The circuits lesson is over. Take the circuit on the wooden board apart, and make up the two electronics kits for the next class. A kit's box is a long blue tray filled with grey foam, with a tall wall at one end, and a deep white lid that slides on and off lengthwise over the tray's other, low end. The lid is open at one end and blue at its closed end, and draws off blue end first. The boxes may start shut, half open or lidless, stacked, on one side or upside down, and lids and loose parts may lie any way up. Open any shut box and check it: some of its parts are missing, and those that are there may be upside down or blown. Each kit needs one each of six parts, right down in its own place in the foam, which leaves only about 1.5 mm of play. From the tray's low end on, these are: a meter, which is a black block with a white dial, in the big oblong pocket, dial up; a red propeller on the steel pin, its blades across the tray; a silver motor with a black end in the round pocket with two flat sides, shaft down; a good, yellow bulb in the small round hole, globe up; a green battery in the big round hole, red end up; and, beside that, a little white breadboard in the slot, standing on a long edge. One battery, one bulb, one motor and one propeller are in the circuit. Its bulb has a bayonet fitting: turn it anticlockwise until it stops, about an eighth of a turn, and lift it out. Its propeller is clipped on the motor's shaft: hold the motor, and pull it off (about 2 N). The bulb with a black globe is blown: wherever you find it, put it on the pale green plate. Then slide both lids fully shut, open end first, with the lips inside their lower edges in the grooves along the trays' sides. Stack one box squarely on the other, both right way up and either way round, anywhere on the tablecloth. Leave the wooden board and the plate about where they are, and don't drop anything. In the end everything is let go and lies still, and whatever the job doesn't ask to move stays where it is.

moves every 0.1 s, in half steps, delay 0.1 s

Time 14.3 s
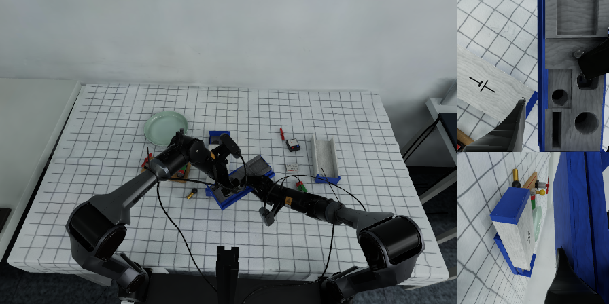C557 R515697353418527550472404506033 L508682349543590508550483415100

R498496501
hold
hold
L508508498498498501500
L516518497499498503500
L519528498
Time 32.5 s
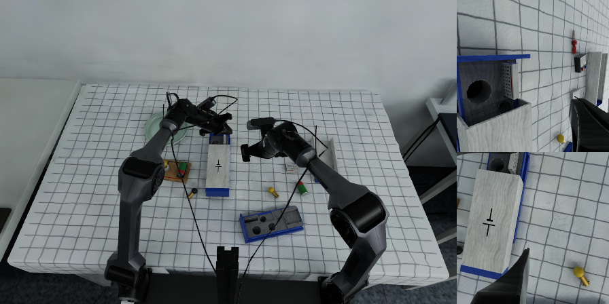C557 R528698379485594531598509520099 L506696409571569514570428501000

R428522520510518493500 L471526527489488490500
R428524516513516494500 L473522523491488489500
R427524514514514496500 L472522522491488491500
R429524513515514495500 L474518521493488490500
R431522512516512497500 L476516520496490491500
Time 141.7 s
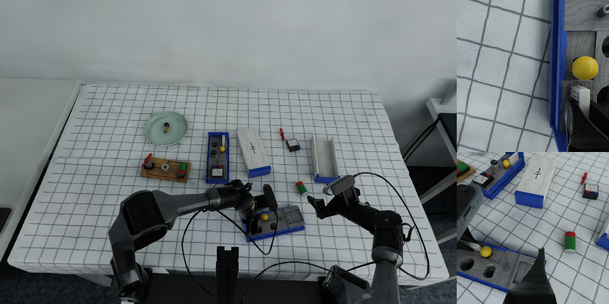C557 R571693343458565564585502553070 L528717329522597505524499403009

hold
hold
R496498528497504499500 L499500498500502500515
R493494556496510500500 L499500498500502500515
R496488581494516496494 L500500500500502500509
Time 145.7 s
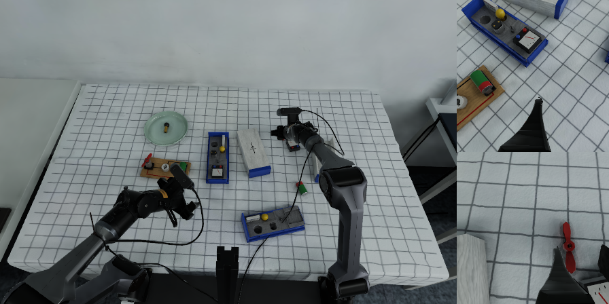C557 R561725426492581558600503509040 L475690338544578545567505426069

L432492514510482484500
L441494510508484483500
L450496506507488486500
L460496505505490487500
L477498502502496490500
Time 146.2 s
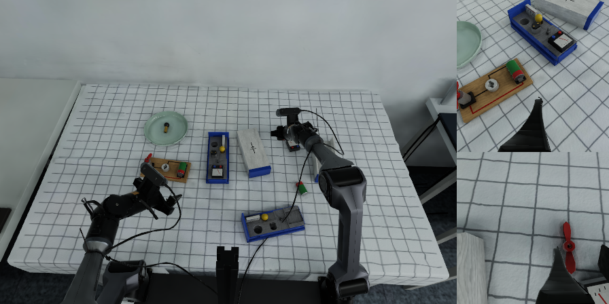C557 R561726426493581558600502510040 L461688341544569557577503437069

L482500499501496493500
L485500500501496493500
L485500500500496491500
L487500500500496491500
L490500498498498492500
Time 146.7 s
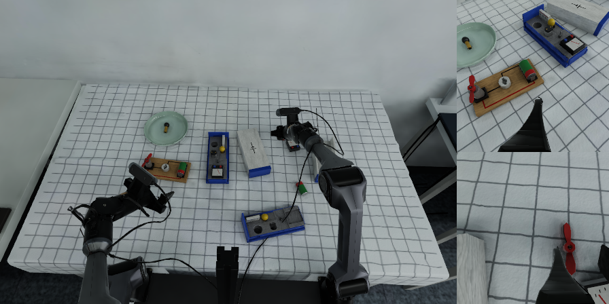C557 R561726426493581558600502510040 L457687342544566561580502440069

L490502498498498492500
L488502499498496492500
L495502498499498494500
L501504497497500495500
L505504497497502495500
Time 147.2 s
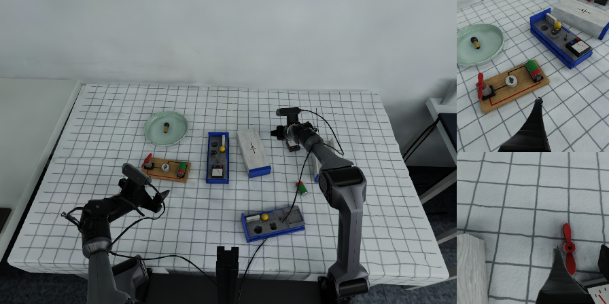C557 R561726426493581558600502510040 L454686343543564564582502443069

L505506497497502495500
L505506497497500495500
L505506497496500495500
L504504498
hold
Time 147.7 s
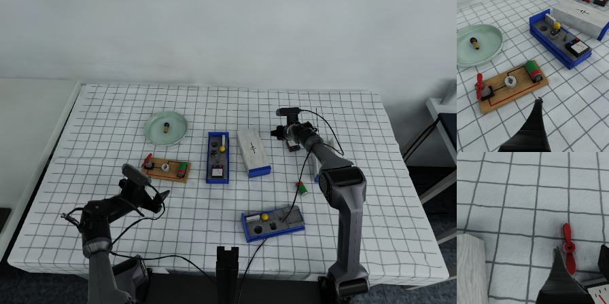C557 R561726426493581558600502510040 L454686343544563564582501443069

hold
hold
hold
R499512507
R497520512498502501500
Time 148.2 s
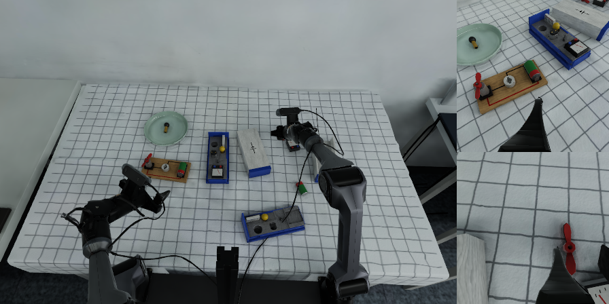C557 R561726426493581558600502510040 L454686343544564563582500443069

R498520514
R499512516
R499508516
R499506516
R500504513
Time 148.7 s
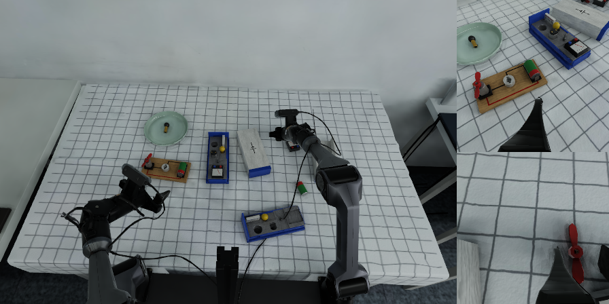C557 R560731429493582557600503509040 L454687343544564563582500443069

R500504513
R500504515
R500506515
R502502510
R503498505
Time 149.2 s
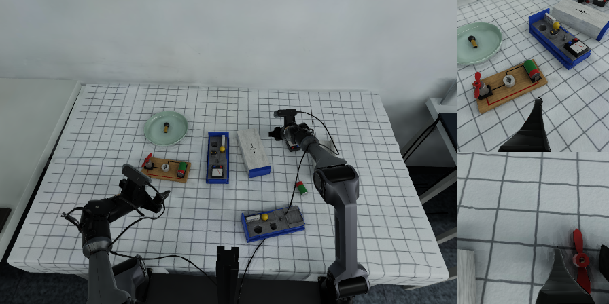C557 R560733430493582557600503509040 L454687343544564563582500443069

R503498503500500500494
R503498503500500500494
R503498503500500500488
R502498504500500500488
R501500502500500500488
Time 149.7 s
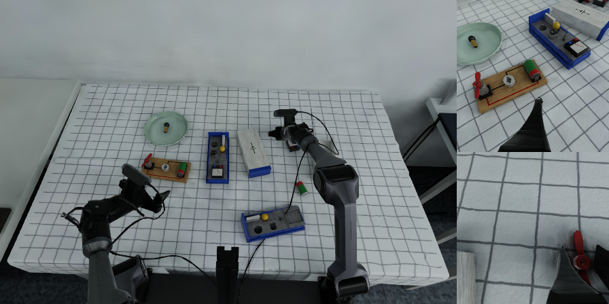C557 R560733431492581558600503509028 L454687343544564563582500443069

R500500500500500500488
R500498500500500500488
R499500498500500500491
R499500498500500500493
R500500500500500500495
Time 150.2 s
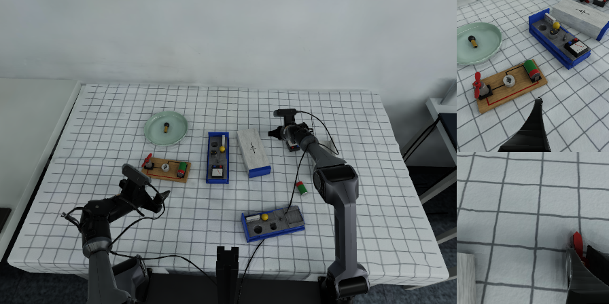C557 R560733431492581558600503509013 L454687343544564563582500443069

R500500500500500500495
R500500500500500500504
hold
hold
hold
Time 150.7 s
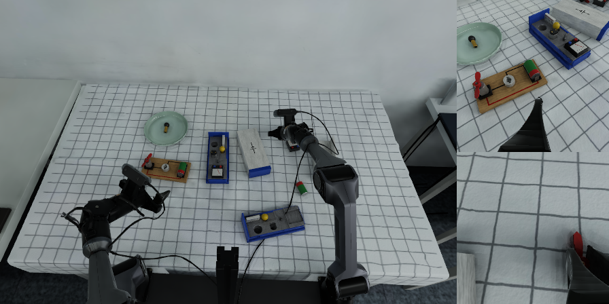C557 R560733431492581558600503509013 L454687343544564563582500443069

R499484498
R501470497
R498450496500498500500
R494430496500494500500
R472412487503482501500
R453408475504470500500
R438414465504460500500
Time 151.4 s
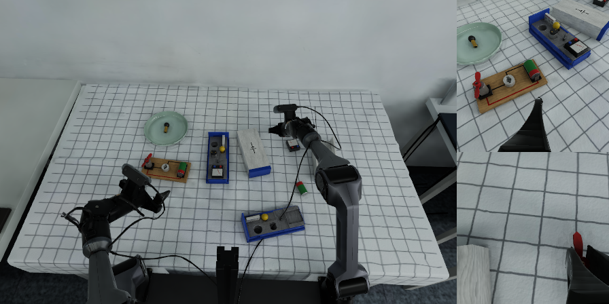C557 R558724429490582556599502515013 L454687343544564563582500443069

R428424458502456499500
R423442452499454498500
R424452449499454498500
R448466464500468500500
R447472463500468500500
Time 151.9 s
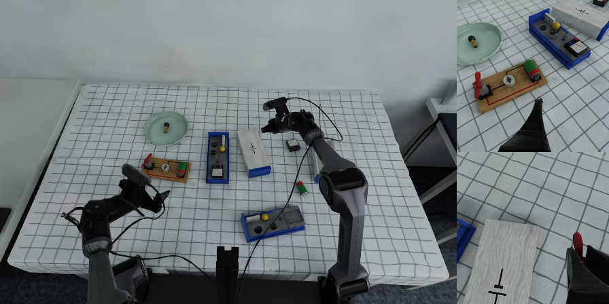C557 R544711422473581552590502543013 L454687343544564563582500443069

R441472459500464500500
R429472451499456498500
R421472448500452500500
R419476449500452500500
R420476451501452502500
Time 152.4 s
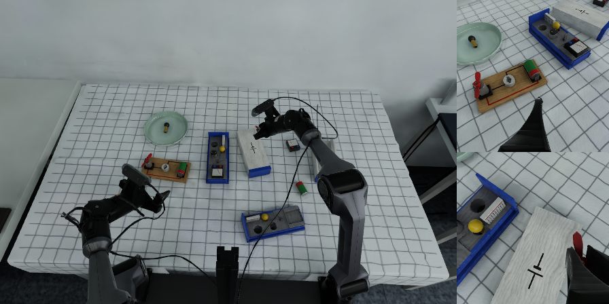C557 R529707412459582539573503569013 L454687343544564563582500443069

R420480451503454501500
R422490450503454501500
R422502450500452500500
R421510453500452500500
R423520452498452501500
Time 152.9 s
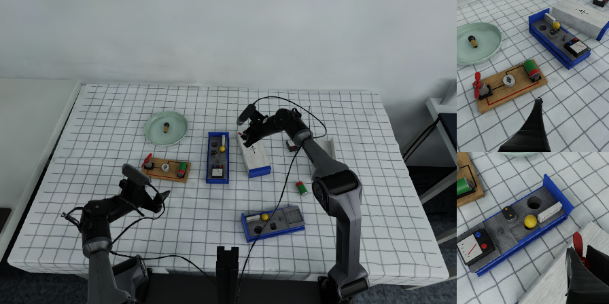C557 R514706402448582525546502589013 L454687343544564563582500443069

R422526450498452501500
R427530452498454501500
R435530455498460501500
R448526464498468501500
R458522471498474501500
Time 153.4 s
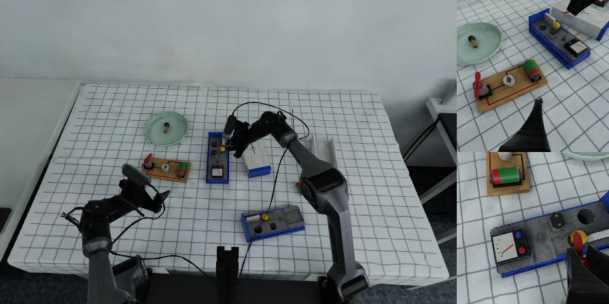C557 R501711393443582509520503598013 L454687343544564563582500443069

R465518477498478501500
R470516478498482501500
R476512480498484501500
R482508484498488501500
R485508487498490501500
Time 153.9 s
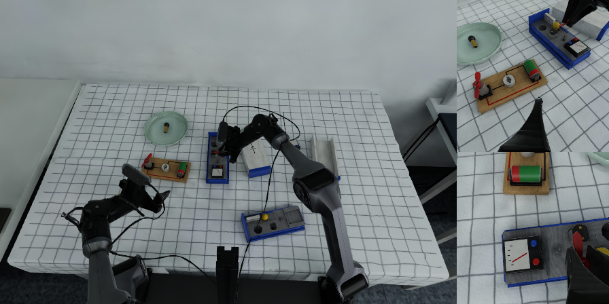C557 R495715389443582502507502600013 L454687343544564563582500443069

R485508487499490503500
R483510488499490503500
R483510486498490501500
R485508487498492501500
R489504490498494501500
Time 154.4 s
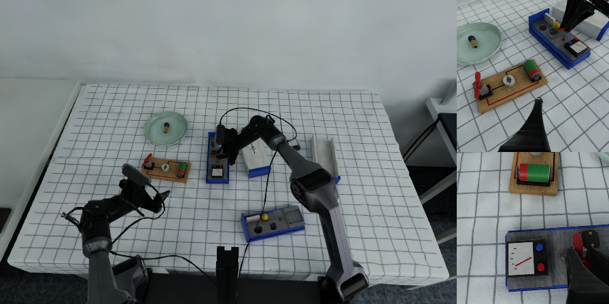C557 R494717388442582500502502600013 L454687343544564563582500443069

R492502493
R495500494
R495500494
R495498494
R496498495
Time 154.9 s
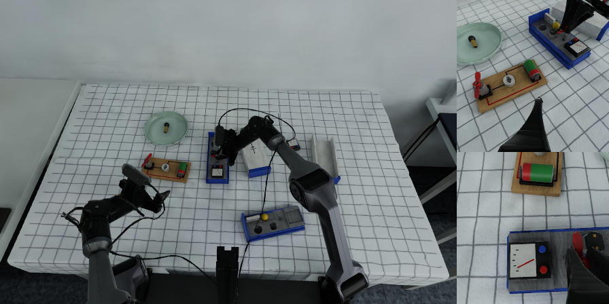C557 R493718388442582499501502600013 L454687343544564563582500443069

R498500496
hold
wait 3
R497506495499498498500
R494508492
R494510492499496498500
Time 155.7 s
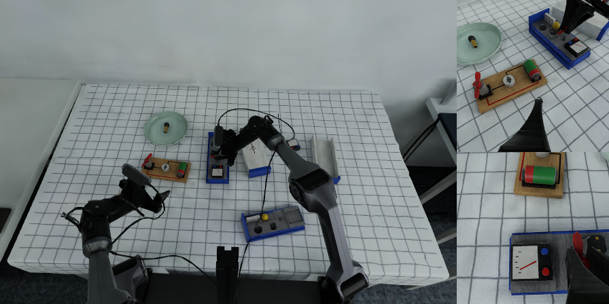C557 R492717387442581498500503600013 L454687343544564563582500443069

R496514495
R499518498
R500516500
R500514500
R500518500
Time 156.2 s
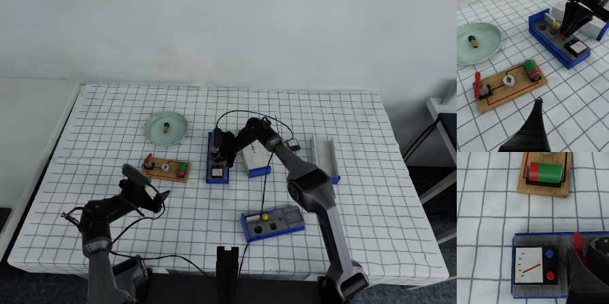C557 R492720386442582496498503600013 L454687343544564563582500443069

R499522498
R500520500
R501518497
R501514497
R501512497
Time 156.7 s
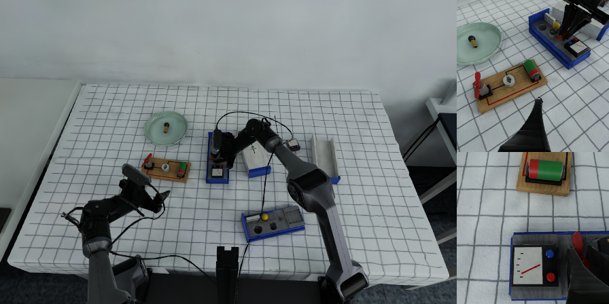C557 R491721386442582497498503600013 L454687343544564563582500443069

R501510497
R501510497
R501508497
R501506497
hold
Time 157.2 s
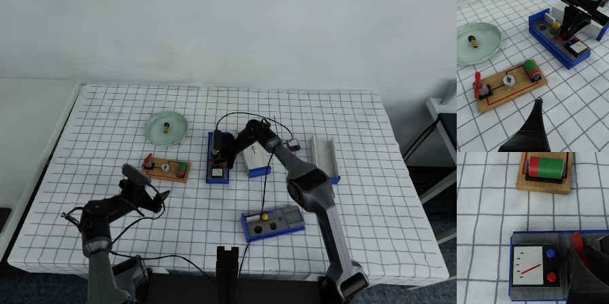C557 R492722386442582496498503600013 L454687343544564563582500443069

hold
hold
R500500500498500501514 L488506517496498502500
R499502498498500501508 L474514534495496503500
L461520553492492506494
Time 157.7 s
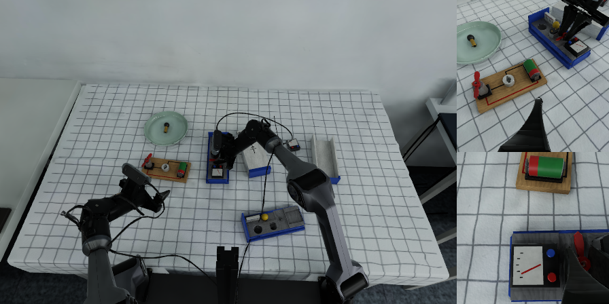C557 R491723386442582496498504600022 L453688344545565561582497443069

L451522565491490509494
R500494504 L453518559493490508488
R500494504 L453520559493490508488
R500494504 L452522562491492509488
R500496504 L453520561491492509488
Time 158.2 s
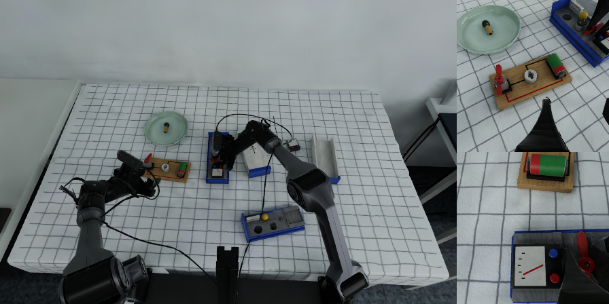C557 R491723385443582495498504600021 L445692356539571559585496448053

R508486503 L452524562491492509488
R517476503 L454528563491490509493
R518472501 L457526560493490508500
R532458498 L460530562492490506500
R545446497503504501500 L462534566492490506500
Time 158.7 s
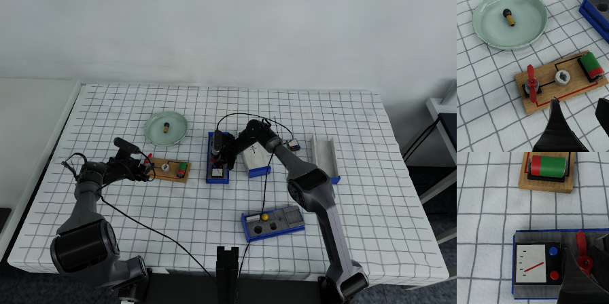C557 R492721385442582495498504600021 L436698369533577555588497452040

R540454497 L472528550494492505500
R550458488503510501500 L483524539495494504500
R560458477503514503500 L489522534497494503500
R560462477503516503500 L491520528
R564462481507522506540 L493510519
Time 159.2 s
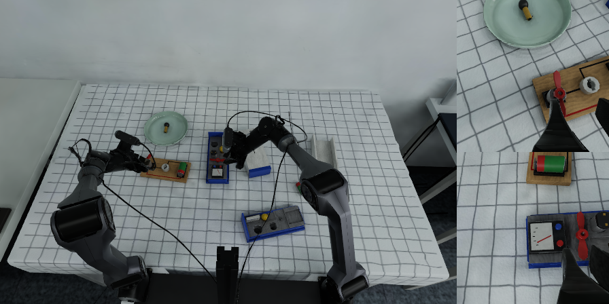C557 R502713381442581497502506600021 L433704379529580552590496456040

R569464477508526507540 L493502510
R573466473508526507535 L496496506
R575466472508528507517 L497496503
R576468469509530505506 L497496503
R575472467509530505500 L497496503
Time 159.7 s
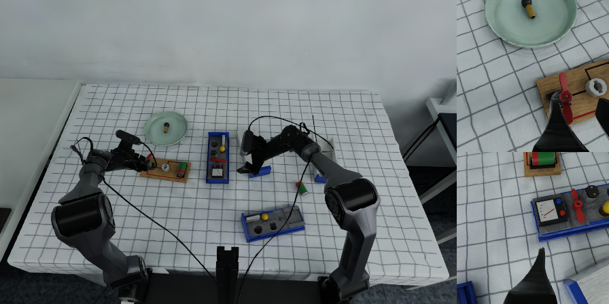C557 R515707375439579509519504598070 L432705380528581552590497456040

R576476465507530506500 L497496503
R577478462508532507500 L499496503
R575480463508530507500
R575480463507532506500
R576480460507532506500
